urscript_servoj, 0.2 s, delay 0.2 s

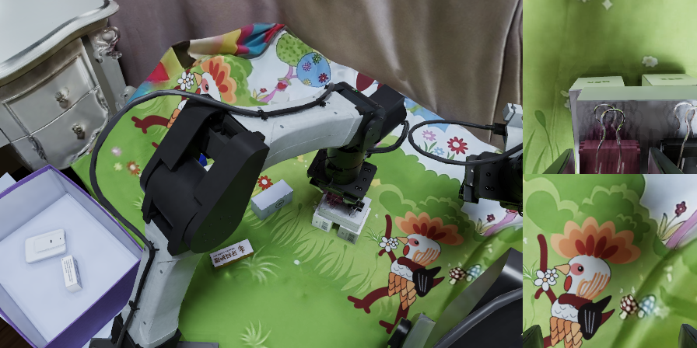R joints -34 71 67 -68 -8 -22, 223 -320 198, 33 -6 -94, -20 -98 -1, 71. L joints -48 117 94 -58 -4 -20, 296 -112 90, 16 -8 -98, -46 -89 0, 40. Camera -118 17 698, 60 2 -80, 4 -100 0
servoj([-0.5999, 1.2307, 1.1686, -1.1947, -0.1376, -0.3782]) # right
rq_move(70) # right
servoj([-0.8292, 2.0335, 1.6373, -1.0121, -0.0642, -0.3479]) # left
rq_move(152) # left

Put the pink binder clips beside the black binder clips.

rq_move(71) # right
servoj([-0.8260, 1.9127, 1.6448, -1.0788, -0.0604, -0.3445]) # left
rq_move(153) # left
